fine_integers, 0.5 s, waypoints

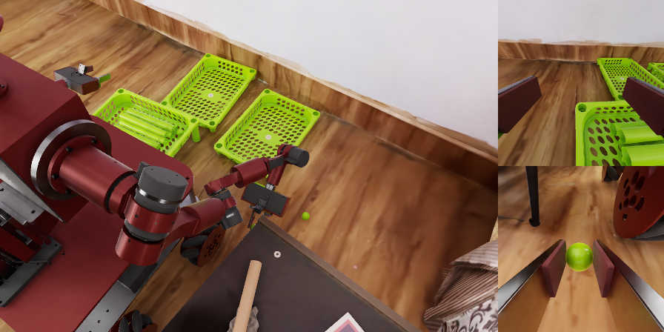R 298 -444 97, -81 -7 -59, -6 100 -4, 28. L 475 429 271, 94 1 -33, 2 -100 1, 92. Camera -158 -702 1229, 48 30 -82, 53 -85 0
29800,-44413,9695,436,-22006,796,2752,47535,42930,27142,-25598,-317,-18175,9172

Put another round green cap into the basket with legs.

39165,-27748,13944,5976,-23817,-1455,0,47535,42930,27142,-25614,-323,-18157,9170
